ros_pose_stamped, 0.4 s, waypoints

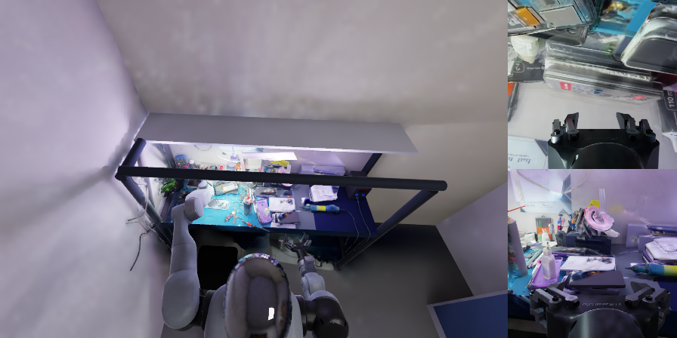R 416 -219 109, 95 14 -29, 15 -99 0, 102. L 879 334 92, 94 7 -34, -12 99 -12, 62. Camera -64 15 1239, 64 1 -77, 4 -100 2
right_pose: {position: {x: 0.4160, y: -0.2187, z: 0.1094}, orientation: {x: -0.802, y: -0.059, z: -0.593, w: 0.044}}
right_gripper: {position: 0.1018}
left_pose: {position: {x: 0.8790, y: 0.3335, z: 0.0918}, orientation: {x: -0.081, y: 0.815, z: -0.014, w: 0.573}}
left_gripper: {position: 0.0617}

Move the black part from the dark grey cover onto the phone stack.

left_pose: {position: {x: 0.8509, y: 0.3511, z: 0.1003}, orientation: {x: -0.289, y: 0.783, z: -0.093, w: 0.543}}
left_gripper: {position: 0.0620}
